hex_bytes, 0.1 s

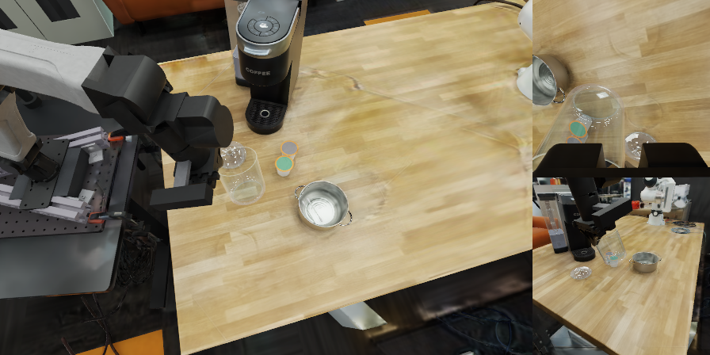R -102 478 281, 26 97 -2, -97 26 -1, 6. Camera 664, 0 89 45, 100 1 0

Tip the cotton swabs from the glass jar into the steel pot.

7EA86383F7A4766878FFF
